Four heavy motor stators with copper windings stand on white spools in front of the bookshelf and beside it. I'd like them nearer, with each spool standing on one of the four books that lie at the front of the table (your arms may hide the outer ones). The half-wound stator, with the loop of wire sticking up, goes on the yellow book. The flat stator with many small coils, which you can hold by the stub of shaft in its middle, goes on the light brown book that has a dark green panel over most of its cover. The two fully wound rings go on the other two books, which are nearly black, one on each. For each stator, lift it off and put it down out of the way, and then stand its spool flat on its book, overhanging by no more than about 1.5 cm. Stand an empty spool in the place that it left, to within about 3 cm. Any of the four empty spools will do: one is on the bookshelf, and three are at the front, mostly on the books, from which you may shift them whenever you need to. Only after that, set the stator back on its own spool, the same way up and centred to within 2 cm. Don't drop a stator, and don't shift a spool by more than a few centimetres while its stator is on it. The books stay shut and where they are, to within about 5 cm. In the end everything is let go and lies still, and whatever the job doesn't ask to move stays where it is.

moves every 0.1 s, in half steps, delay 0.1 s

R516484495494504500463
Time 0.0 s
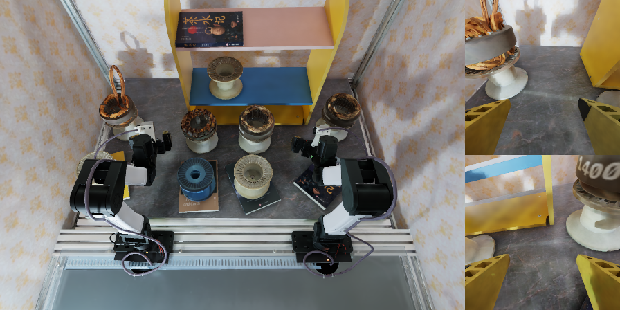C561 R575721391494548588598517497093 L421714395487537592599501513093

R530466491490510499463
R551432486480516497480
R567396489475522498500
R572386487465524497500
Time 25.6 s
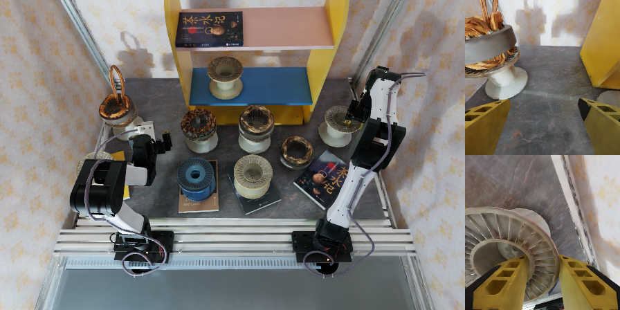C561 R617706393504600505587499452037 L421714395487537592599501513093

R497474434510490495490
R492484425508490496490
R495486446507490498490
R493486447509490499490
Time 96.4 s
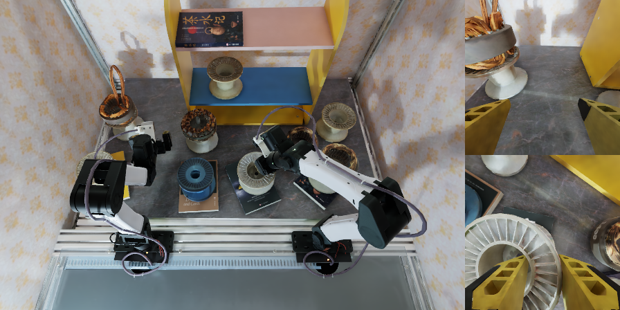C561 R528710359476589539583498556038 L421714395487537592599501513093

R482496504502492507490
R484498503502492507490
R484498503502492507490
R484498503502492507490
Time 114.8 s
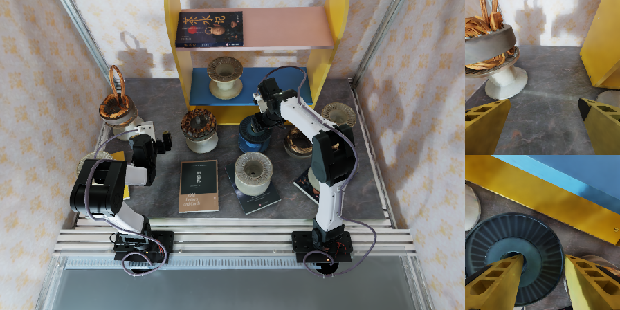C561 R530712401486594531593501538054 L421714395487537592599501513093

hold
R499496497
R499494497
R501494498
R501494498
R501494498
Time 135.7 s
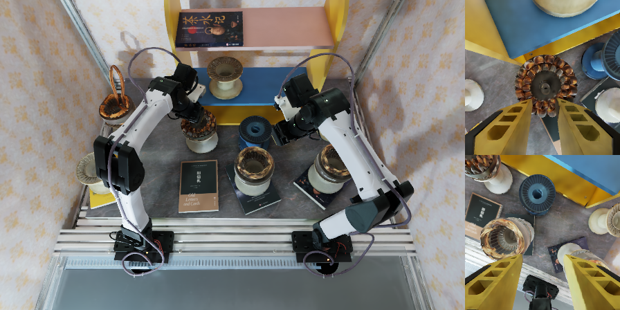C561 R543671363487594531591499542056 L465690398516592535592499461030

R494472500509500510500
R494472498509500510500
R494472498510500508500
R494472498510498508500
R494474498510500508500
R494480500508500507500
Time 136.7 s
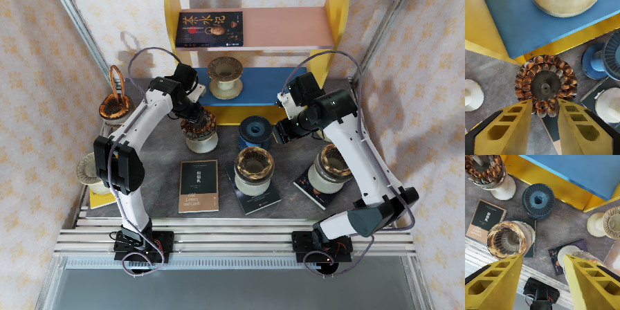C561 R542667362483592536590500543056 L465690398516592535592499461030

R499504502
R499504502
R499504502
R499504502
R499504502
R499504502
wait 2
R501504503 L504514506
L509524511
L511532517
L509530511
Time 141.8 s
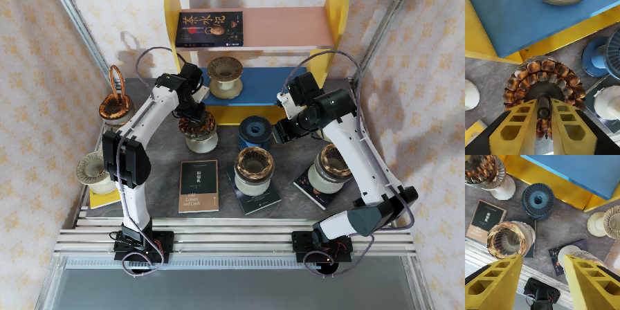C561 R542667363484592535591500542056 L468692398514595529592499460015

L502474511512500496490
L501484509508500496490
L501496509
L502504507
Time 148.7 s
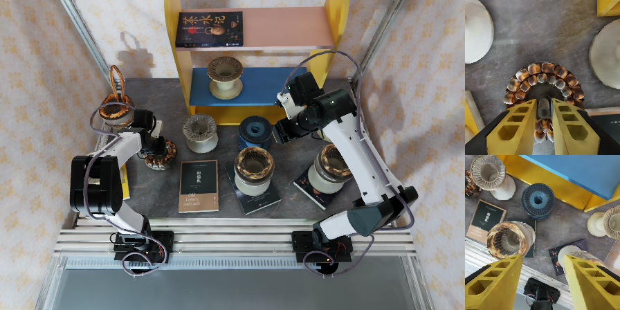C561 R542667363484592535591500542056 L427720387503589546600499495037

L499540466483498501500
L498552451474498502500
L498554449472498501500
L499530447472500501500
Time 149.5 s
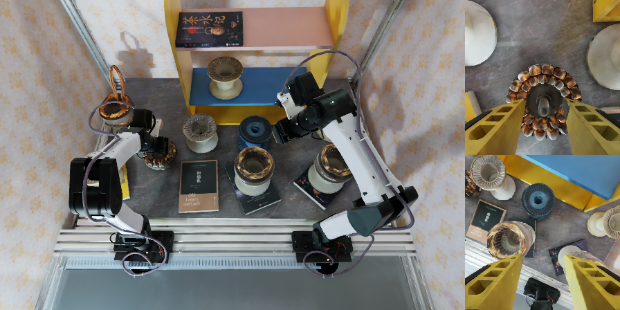C561 R542667363484592535591500542056 L427718382503591541600499495065

L513416468515504499500
L538434488509514499500
L562450498500524500500
L556468502496522501500
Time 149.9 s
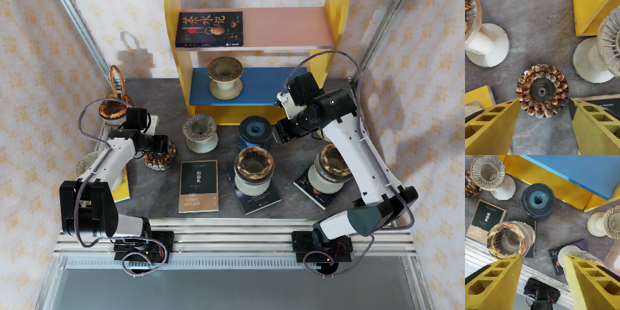C561 R542667363484592535591500542056 L430706380506587549600499491065

L561470508493524502493
L564480509488526504493
L578480512484532503495
L584478514484534505500
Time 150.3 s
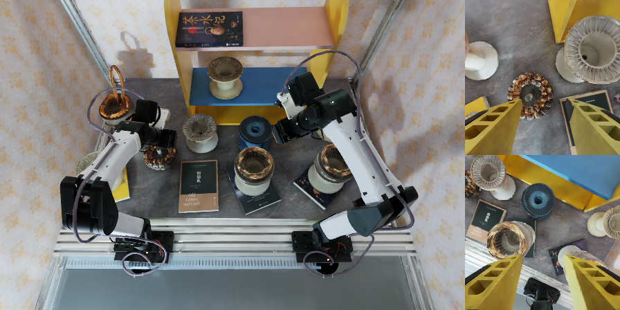C561 R542667363484592535591500542056 L440701384511587548597500478059

L583478511482532504500
L584482507482532504500
L587490504479532506500
L589496501477532507500
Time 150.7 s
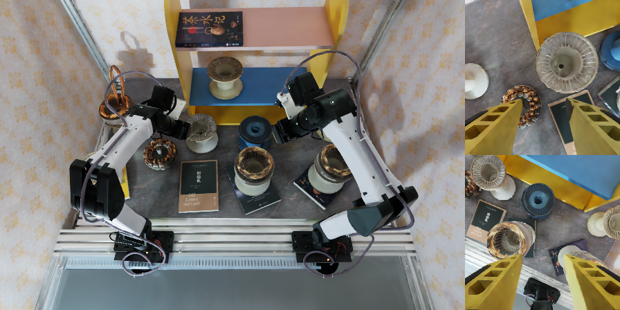C561 R542667363484592535591500542056 L453696389516589543593501463059

L585500499474532508500
L578514493474530508500
L566524486474526508500
L554530483476522509500
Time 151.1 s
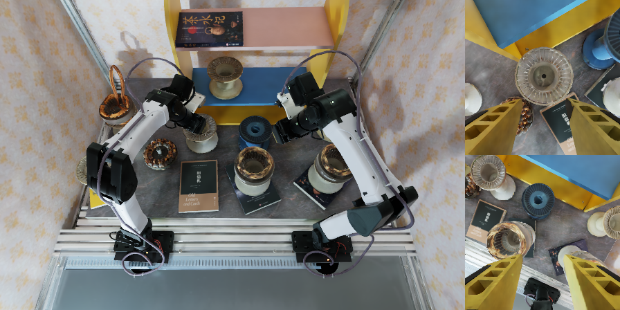C561 R542667363484592535591500542056 L466696393518592534587501450059

L544528483478518507500
L533526484481514506500
L526526486484510505500
L522528486484508503500
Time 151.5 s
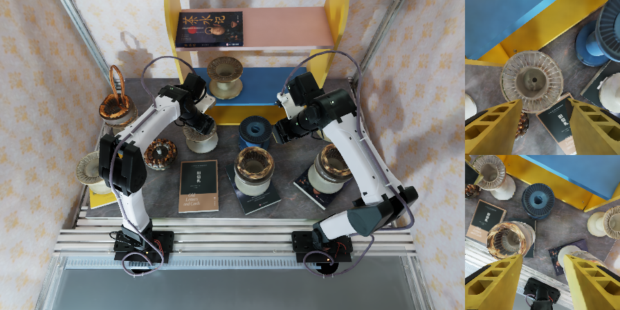C561 R542667363484592535591500542056 L472699393517594528583501445059

L522526486486508504500
L519526487486508504500
L521522488487508502500
L521522488487508502500
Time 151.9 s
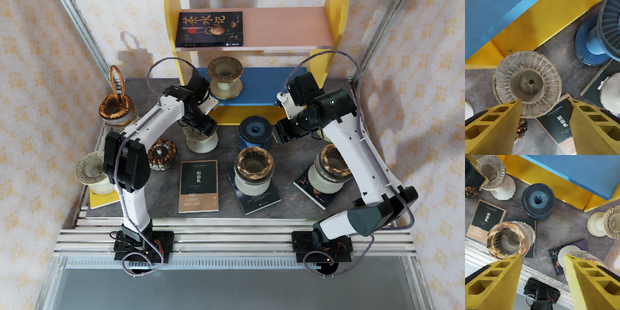C561 R542667363484592535591500542056 L473702394517595526582501443059

L519522487489508502500
L515518486489508502500
L513514486489506502500
L511510487489506501500
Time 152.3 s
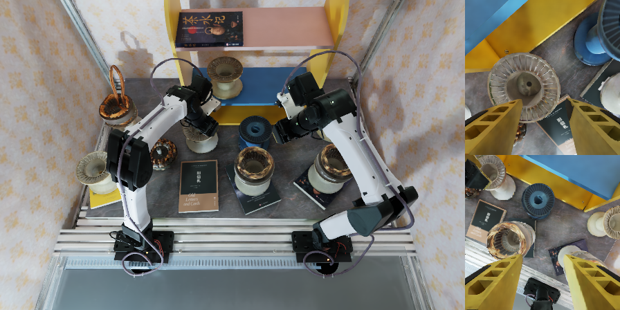C561 R542667363484592535591500542056 L475703394517595525582501442059

L509510486489504501500
L508510484489504501500
L508510484489504501500
L507510485491504501500
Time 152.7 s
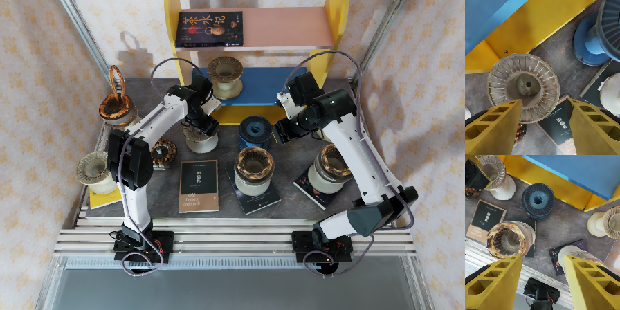C561 R542667363484592535591500542056 L475703393517596523581500442059

L506508489493504502500
L503504492
hold
hold
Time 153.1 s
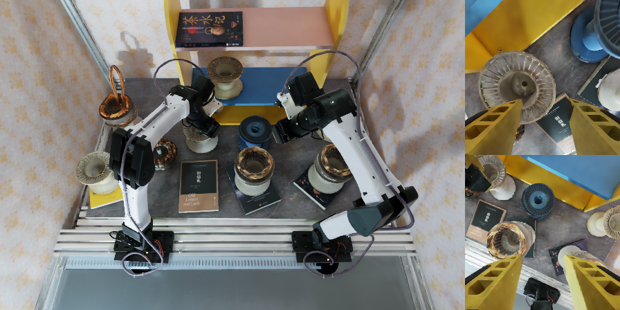C561 R542667363484592535591500542056 L476704392517597520580498440059

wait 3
L506512506
L511526510
L513544513
L513554517
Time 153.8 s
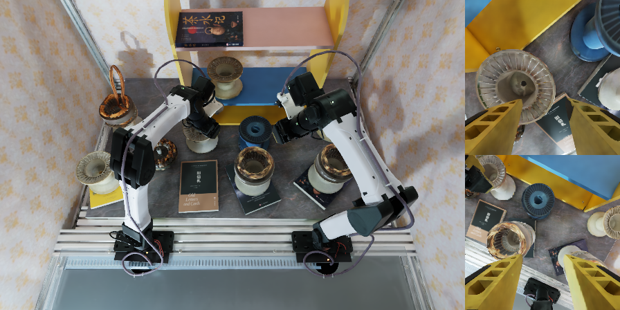C561 R542667363484592535591500542056 L477706392516597519580498440059

L513560519
L511564517
L508552513
L505534510
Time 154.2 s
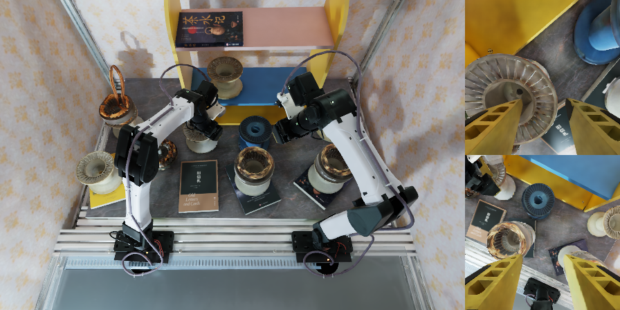C561 R542667363484592535591500542056 L478713394516597518580498440059

L502520507
L501516504
L499518502502498501460
L499518502502498501460
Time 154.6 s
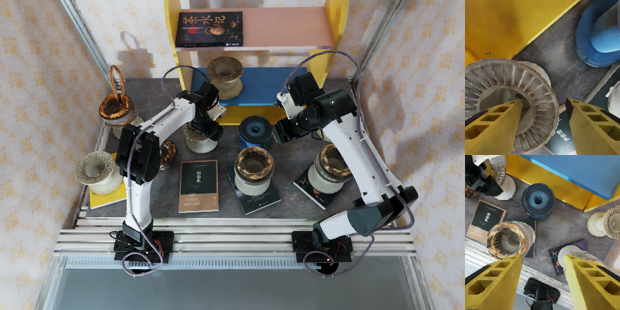C561 R542667363484592535591500542056 L479714395517597519580498440040

L500514500500498500460
L498514499500498500464
L498514499500498500464
L498514499500498500464
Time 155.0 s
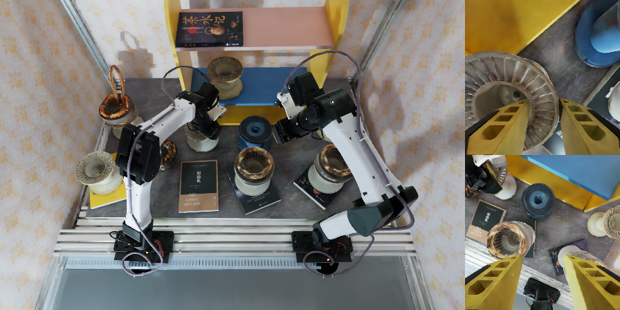C561 R542667363484592535591500542056 L479714395517597520579498439037

L497494497
L496472494
L496454488
L496438482
L497438484
L499440491
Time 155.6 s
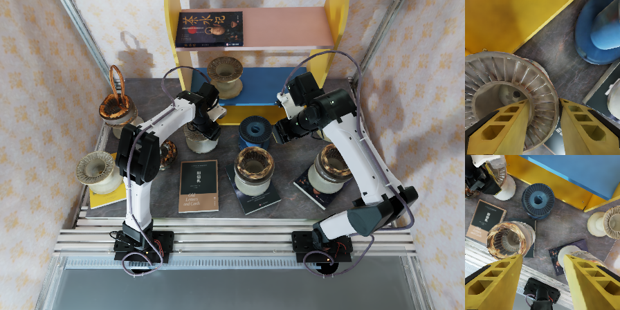C561 R542667363484592535591500542056 L478713393516597516579498439037

L501444498508496496490
L501444503510496497490
L501444503510496497490
L499444504510496497490
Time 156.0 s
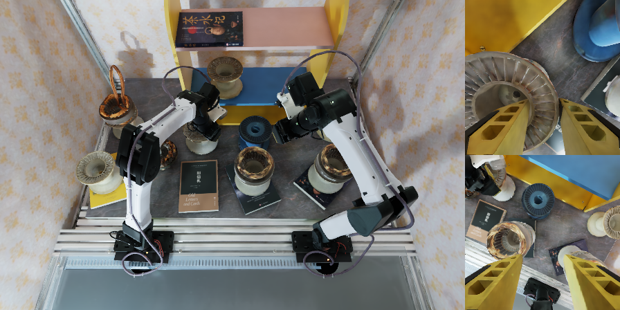C561 R542667363484592535591500542056 L479713392515598516579497439037

L499448504510496497490
L499456504508498496490
L499472504505498497490
L497492501
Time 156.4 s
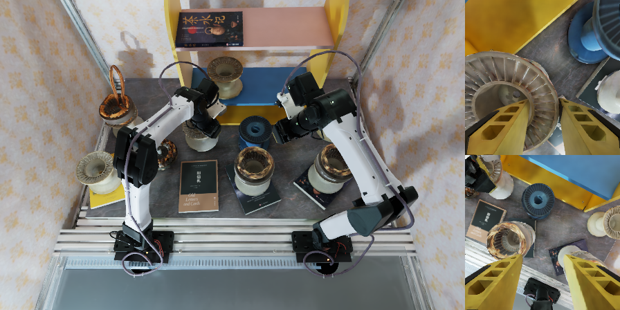C561 R542667363484592535591500542056 L479706392517596520580498440037

L497506501
L497510501
L497508501
L497508501
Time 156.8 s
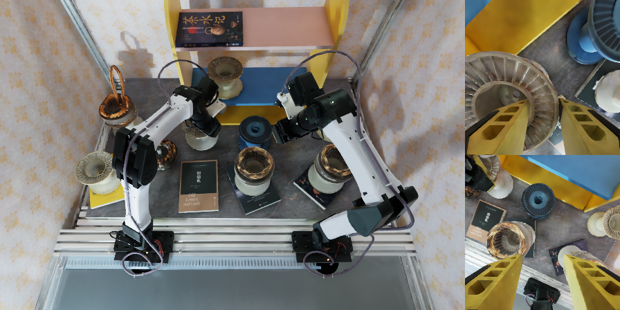C561 R542667363484592535591500542056 L479705392517597520580498440037

L497508501
L497508501
L497508501
L497508501
L497508501
L499502483499504502490
L500494464
L500484437499510502490
L502464418503514499490
L505456430505512497490
L499464428505512497490
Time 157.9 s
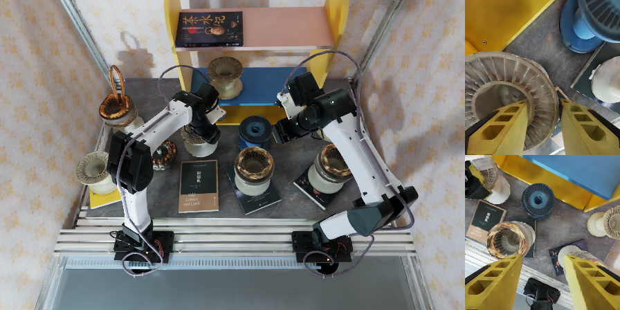C561 R542667363484592535591500542056 L479703382518597518577498436037

L495480420503512499490
L490496406499512502490
L497494434500510500490
L498492438503506499490
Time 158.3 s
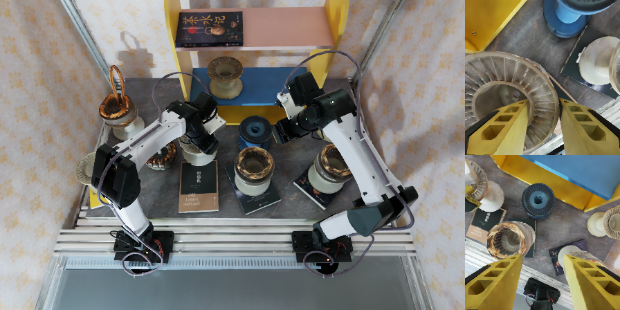C561 R542667363484592535591500542056 L478701369519597516573498432037

L495496433
L490504412
L494498437
L493498441505500497490
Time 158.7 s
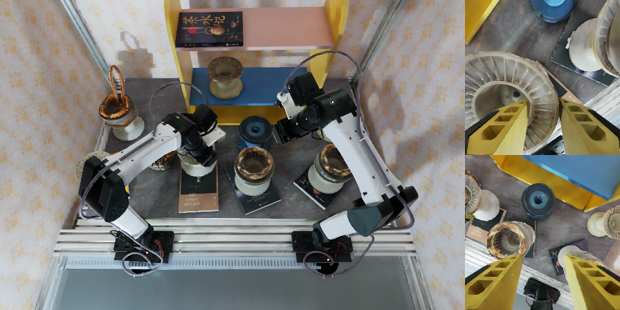C561 R542667363484592535591500542056 L477700357519597515571497430037

L490504435504502499490
L489512420502506501490
L492508423503510499490
L492510436503512499490
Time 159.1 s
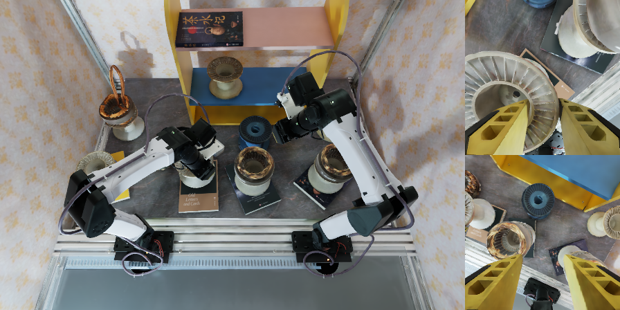C561 R542667363484592535591500542056 L475701346520597515568497427037

L491512451502510501490
L493522464502508501490
L496526475504506501490
L498528482
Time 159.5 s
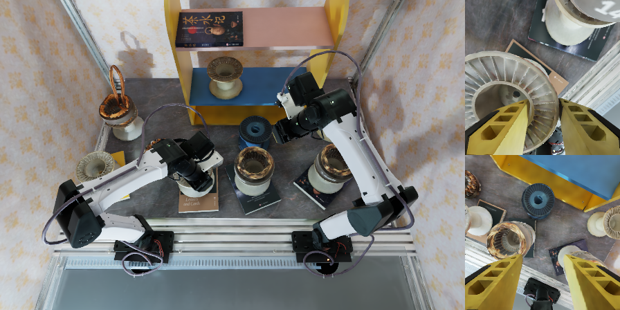C561 R542667363484592535591500542056 L474704338521597513564497423037

L502522494
L506518502505500497490
L506518506506500496490
L506520506
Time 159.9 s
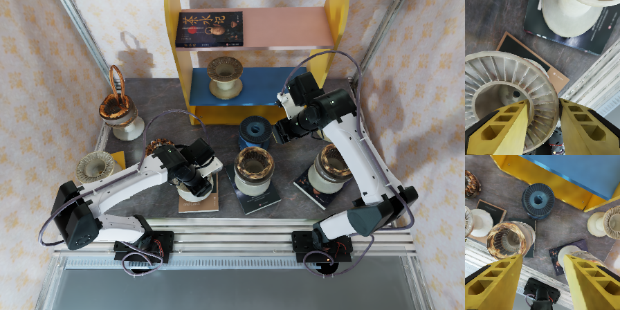C561 R542667363484592535591500542056 L473707337520597513563498423037

L504520506
L504516506
L506510506
L504506506
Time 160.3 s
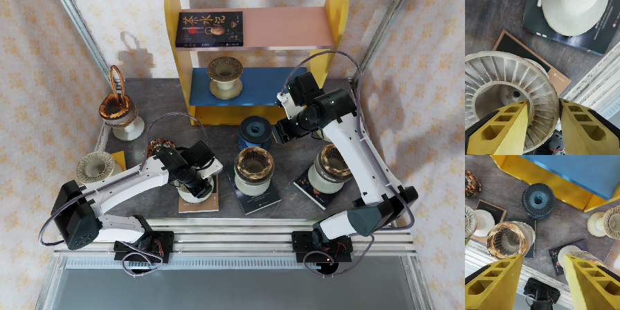C561 R542667363484592535591500542056 L473709337520597514563498423037

L505502504
L503504503
L503504503
L503504503
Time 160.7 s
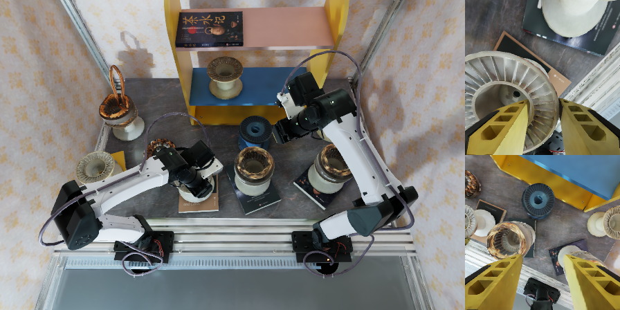C561 R542667363484592535591500542056 L474709337521597514563498422037

hold
hold
hold
hold
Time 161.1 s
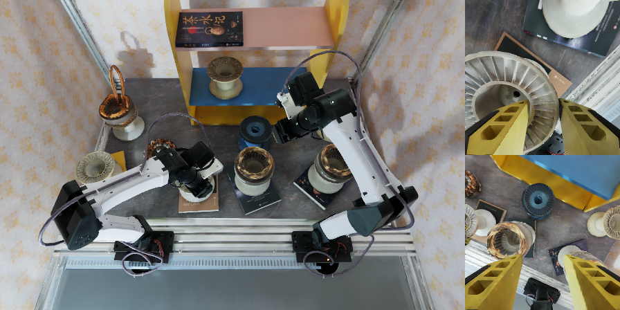C561 R542667363484592535591500542056 L474710337521596515563498422037

hold
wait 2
L498508499
L498516499
L498514499499500502522
